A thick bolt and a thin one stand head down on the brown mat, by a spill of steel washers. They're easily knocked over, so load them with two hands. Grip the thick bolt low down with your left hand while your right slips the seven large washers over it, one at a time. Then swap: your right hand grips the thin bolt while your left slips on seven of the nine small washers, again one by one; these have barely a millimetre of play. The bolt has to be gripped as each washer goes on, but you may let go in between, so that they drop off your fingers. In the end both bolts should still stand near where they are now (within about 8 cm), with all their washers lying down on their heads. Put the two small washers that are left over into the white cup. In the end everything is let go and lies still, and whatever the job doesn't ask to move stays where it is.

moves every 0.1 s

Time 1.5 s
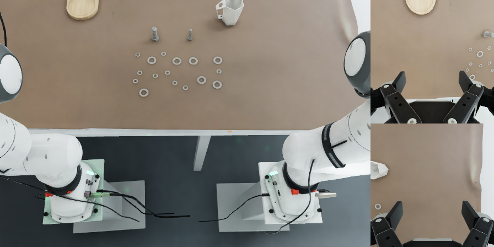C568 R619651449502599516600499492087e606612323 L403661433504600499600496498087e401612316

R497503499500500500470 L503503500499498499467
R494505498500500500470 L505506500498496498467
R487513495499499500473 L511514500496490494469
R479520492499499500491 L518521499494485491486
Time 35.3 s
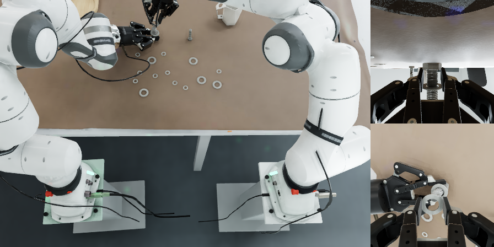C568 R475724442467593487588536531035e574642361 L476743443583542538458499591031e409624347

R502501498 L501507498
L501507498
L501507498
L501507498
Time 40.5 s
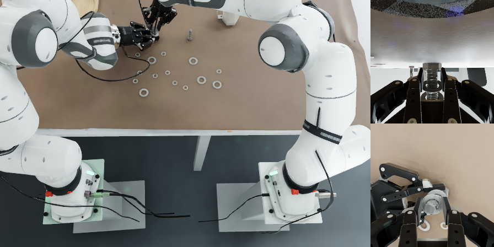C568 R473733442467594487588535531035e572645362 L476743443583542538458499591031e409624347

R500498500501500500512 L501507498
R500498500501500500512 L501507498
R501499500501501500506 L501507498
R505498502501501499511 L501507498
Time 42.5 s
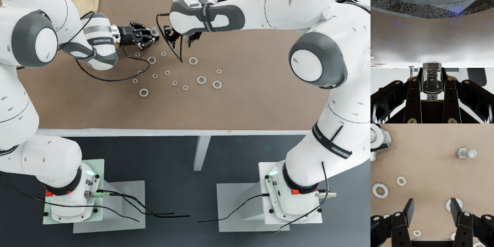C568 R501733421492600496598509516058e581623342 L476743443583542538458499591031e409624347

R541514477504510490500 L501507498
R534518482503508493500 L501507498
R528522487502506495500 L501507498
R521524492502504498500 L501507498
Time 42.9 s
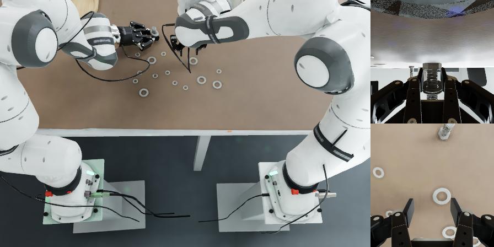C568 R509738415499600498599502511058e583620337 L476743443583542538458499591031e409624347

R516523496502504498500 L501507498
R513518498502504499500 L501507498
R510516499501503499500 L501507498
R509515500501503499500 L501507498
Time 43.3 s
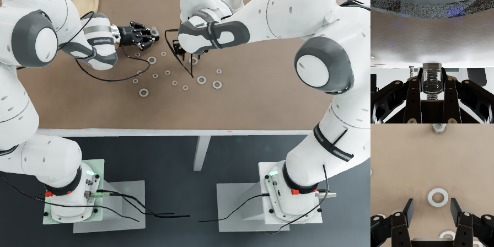C568 R511742414499600499599501511058e583620337 L476743443583542538458499591031e409624347

R508512501501503499500 L501507498
R507513502501503499500 L501507498
R507514502501503499500 L501507498
R507515502501503499500 L501507498
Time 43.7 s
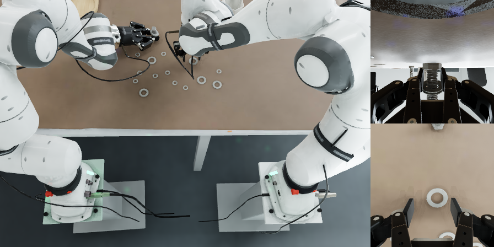C568 R511743413499600499599501511058e583620337 L476743443583542538458499591031e409624347

R507516502501503498500 L501507498
R506515502501503498500 L501507498
R506515502500504499500 L501507498
R505514502500504499500 L501507498
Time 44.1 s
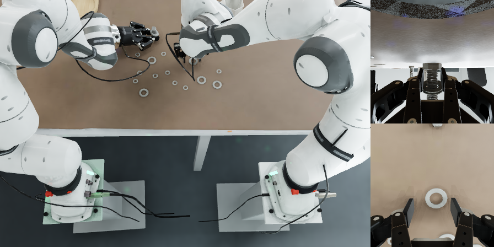C568 R512745413499600499599501511058e583620338 L476743443583542538458499591031e409624347

R506514503500504499500 L501507498
R505513503500504499500 L501507498
R505512503501503499500 L501507498
R504511503501503499500 L501507498
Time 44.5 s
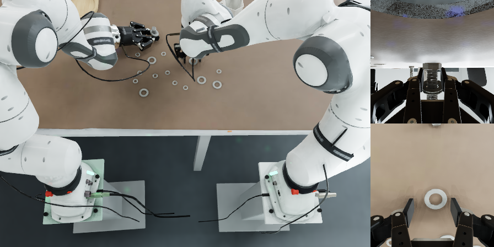C568 R512746413499600499599501511058e582620338 L476743443583542538458499591031e409624347

R505510503501503499500 L501507498
R505510503500504499500 L501507498
R504509503500503500500 L501507498
R503507502 L501507498
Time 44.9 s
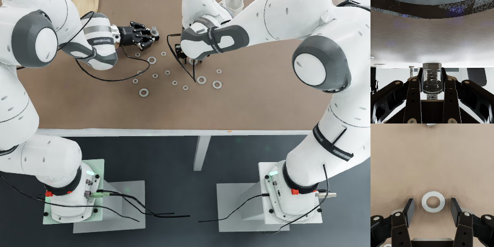C568 R513747413500600500600500508058e582621338 L476743443583542538458499591031e409624347

R501504501 L501507498
R501502500 L501507498
R501502500 L501507498
R501502500 L501507498
R501502500 L501507498
R501502500 L501507498
R501502500 L501507498
R501502500 L501507498
R501502500 L501507498
R501502500 L501507498
R501502500 L501507498
R501502500 L501507498
R501501500 L501507498
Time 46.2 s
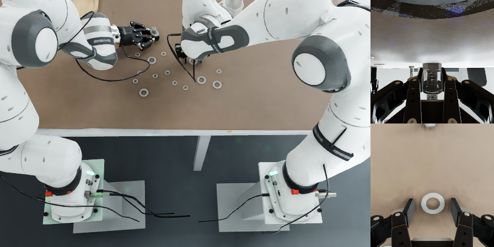C568 R513747414500600500600500508058e582621339 L476743443583542538458499591031e409624347

R501500500500500500460 L501507498
R501499500500500500460 L501507498
R500499499500500500460 L501507498
R500499496499500500462 L501507498
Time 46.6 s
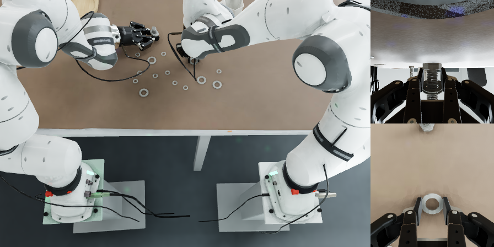C568 R513747415500600501600500507035e582621338 L476743443583542538458499591031e409624347

R499497495499499500465 L501507498
R499497495499499500465 L501507498
R499493495499499500465 L501507498
R499490495 L501507498
R497479497 L501507498
R496469499 L501507498
R485461508498497503490 L501507498
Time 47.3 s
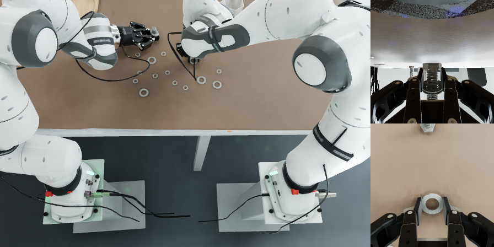C568 R513746415500600501600500507035e582621338 L476743443583542538458499591031e409624347

R475454517497494507490 L501507498
R467455523496491510490 L501507498
R462460526495490512490 L501507498
R461468526494490512490 L501507498
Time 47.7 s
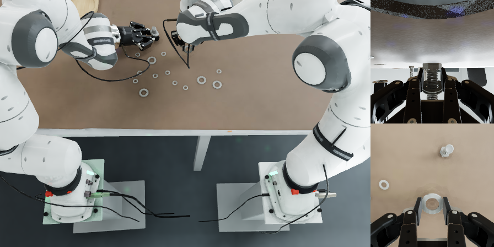C568 R506736422493600502599507513035e582621339 L476743443583542538458499591031e409624347

R458474528493490513490 L501507498
R456476529493490513490 L501507498
R457476528493490513490 L501507498
R455474529493490514490 L501507498
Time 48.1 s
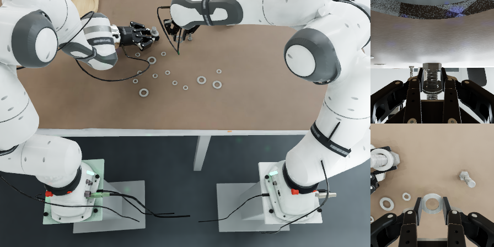C568 R497732431484599499597516520035e580626346 L476743443583542538458499591031e409624347

R455472529493489514490 L501507498
R458472526493490514490 L501507498
R460472523494490513490 L501507498
R463474518494491512490 L501507498
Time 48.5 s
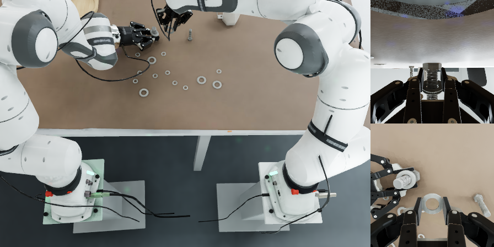C568 R489730440476597495594524525035e578633354 L476743443583542538458499591031e409624347

R467475514494491511490 L501507498
R472476509495492510490 L501507498
R474477504495493509490 L501507498
R476479500495494508490 L501507498
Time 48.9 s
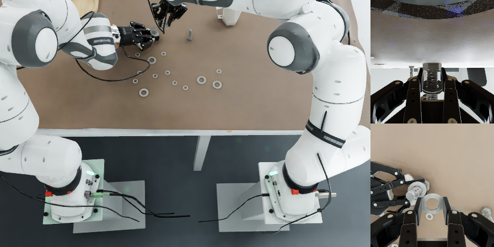C568 R483729444473596493592528528035e576638358 L476743443583542538458499591031e409624347

R477479496495495507490 L501507498
R477479495496495507490 L501507498
R479479495496495507490 L501507498
R480480494496495506490 L501507498
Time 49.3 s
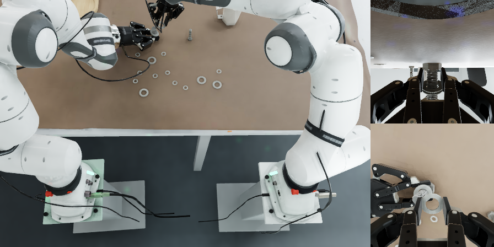C568 R480729444471595492591530529035e575640359 L476743443583542538458499591031e409624347

R480481493496496506490 L501507498
R481481493496496505490 L501507498
R483481493496496505490 L501507498
R485480494497496505490 L501507498
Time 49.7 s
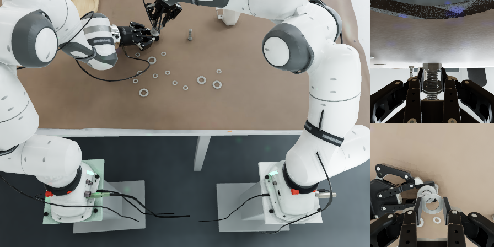C568 R478729443471595492591530530035e574641360 L476743443583542538458499591031e409624347

R487479494497497505490 L501507498
R489479495497497505490 L501507498
R489479495497497505490 L501507498
R489479495497497505490 L501507498
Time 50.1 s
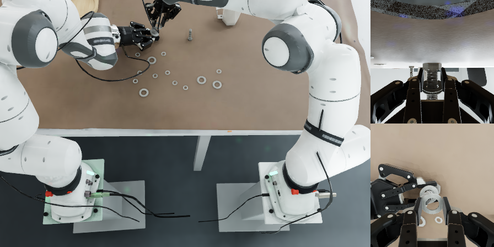C568 R477728443470595491590532530035e574641360 L476743443583542538458499591031e409624347

R491481495497497504490 L501507498
R494487497498497503490 L501507498
R498494498499498502490 L501507498
L501507498
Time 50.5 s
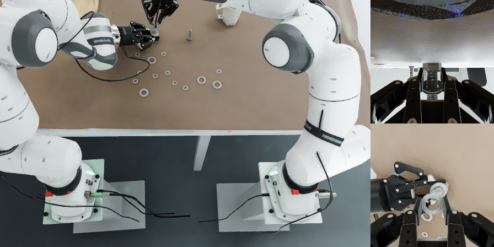C568 R475724442467594489588535531035e574641360 L476743443583542538458499591031e409624347

R501502499 L501507498
R502503499 L501507498
R501502499 L501507498
R501502499 L501507498
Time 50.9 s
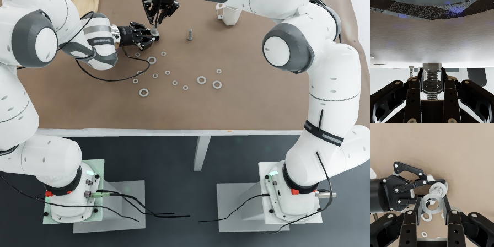C568 R475724442467594488588535531035e574642360 L476743443583542538458499591031e409624347

L501507498
L501507498
L501507498
R501506500 L501507498
R501511500 L501507498
R501513500 L501507498
R500514501 L501507498
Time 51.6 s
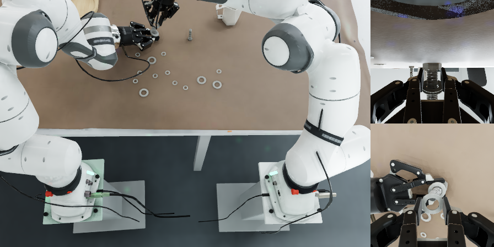C568 R476726442467594487588535531035e574642361 L476743443583542538458499591031e409624347

R499512502 L501507498
R499510503 L501507498
R498508502 L501507498
R498506502 L501507498
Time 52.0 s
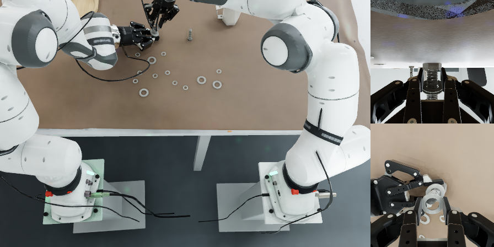C568 R475729441467594487588535531035e574643361 L476743443583542538458499591031e409624347

R496505501 L501507498
R495505501 L501507498
R494504501 L501507498
R493505501 L501507498
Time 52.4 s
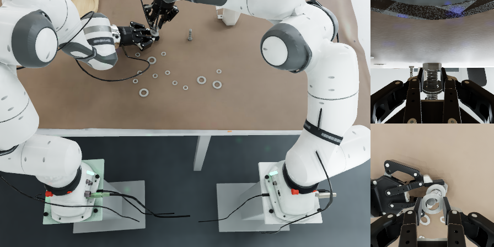C568 R475730441467593486588536531035e573643361 L476743443583542538458499591031e409624347

R493505501 L501507498
R492506500 L501507498
R493507500 L501507498
R494508500 L501507498
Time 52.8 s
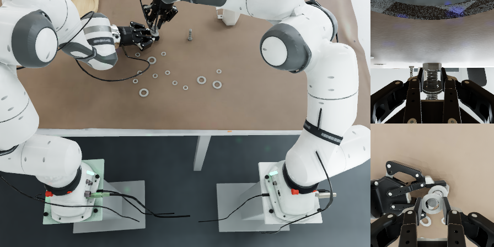C568 R474730441466593487588536531035e573644361 L476743443583542538458499591031e409624347

R497509501 L501507498
R499509501 L501507498
R499507501 L501507498
R499506501 L501507498
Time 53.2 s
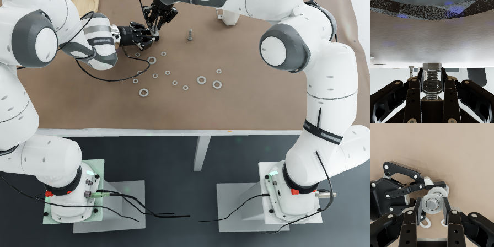C568 R474732441466593487588536531035e573644362 L476743443583542538458499591031e409624347

R499505501 L501507498
R499504501 L501507498
R499504501 L501507498
R499504501 L501507498
R499503501 L501507498
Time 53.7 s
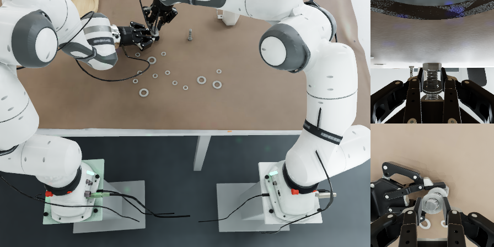C568 R474732441466593487588536531035e573644362 L476743443583542538458499591031e409624347

R500502501 L501507498
L501507498
L501507498
L501507498
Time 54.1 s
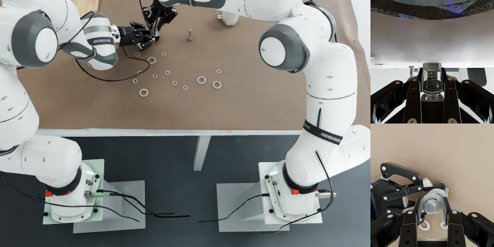C568 R474733441466593488588536531035e573644362 L476743443583542538458499591031e409624347

L501507498
L501507498
L501507498
L501507498
L501507498
L501507498
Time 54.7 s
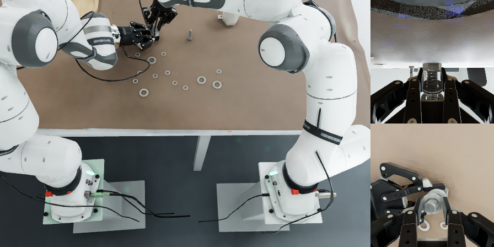C568 R474733442467594488588535531035e572644362 L476743443583542538458499591031e409624347

R500498500500500500514 L501507498
R500498500500500500513 L501507498
R500498500500500500513 L501507498
R501498500500500500506 L501507498
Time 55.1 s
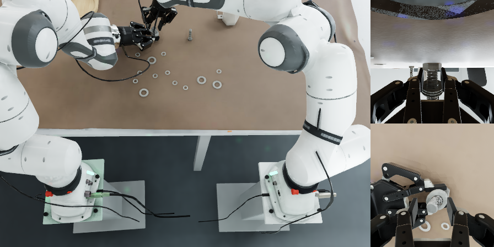C568 R473733441467594488588535532048e572644361 L476743443583542538458499591031e409624347

R503494500499501499510 L501507498
R504491501499501499510 L501507498
R504481500499501499509 L501507498
R504471500 L501507498
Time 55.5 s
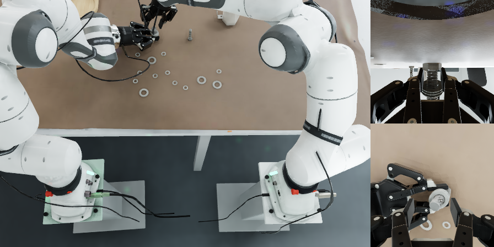C568 R473730442466594490588535533058e572643361 L476743443583542538458499591031e409624347

R504460497 L501507498
R504453495 L501507498
R501464480498503496500 L501507498
R497477465498505494500 L501507498
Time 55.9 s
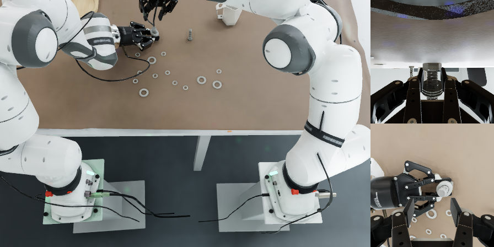C568 R473718440467594491588534532058e573639357 L476743443583542538458499591031e409624347

R496491460498506493500 L501507498
R498502453499506491500 L501507498
R502507452500507491500 L501507498
R504507453501507491500 L501507498
